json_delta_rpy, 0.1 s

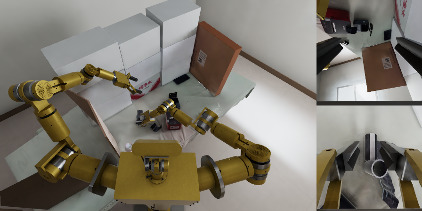R 470 168 43, 22 50 -84, 94 13 32, 38. L 562 139 382, 35 -56 -75, 92 35 17, 90. Camera -193 -15 1255, 56 2 -83, 2 -100 -1

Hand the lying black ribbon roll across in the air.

{"left": {"grip": 1.00}}
